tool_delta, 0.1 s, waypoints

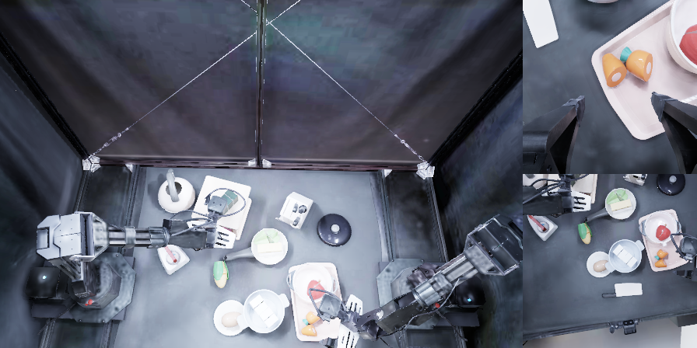R 199 1163 106, -49 87 2, 38 20 90, 67. L -124 1187 384, 9 92 38, -96 -2 28, 20. Camera 1242, 2 89 45, 100 -2 0

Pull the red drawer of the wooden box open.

R500500500500500500500 L530500487501500501480
